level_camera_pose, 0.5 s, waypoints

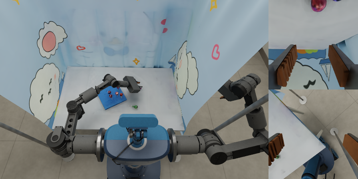R 520 847 475, -1 95 30, 71 22 -67, 68. L 67 1125 701, 63 67 39, -45 -9 89, 36. Camera 1229, 2 86 50, 100 -2 0
R630712369499595530571522433068 L517781425563567539455491589036

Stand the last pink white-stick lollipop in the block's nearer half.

L514793427544579542443489581036
